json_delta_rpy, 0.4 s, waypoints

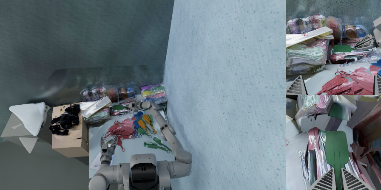R 684 144 88, 32 72 -62, 91 -7 40, 9. L 328 265 218, 92 0 -40, 0 -100 0, 119. Camera -123 1 1455, 57 -3 -82, -7 -100 -1

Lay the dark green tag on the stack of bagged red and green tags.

{"right": {"position": {"x": -0.3, "y": -1.0, "z": -0.1}, "rotation": {"roll": -0.1, "pitch": 0.0, "yaw": 0.0}, "grip": 0.18}}
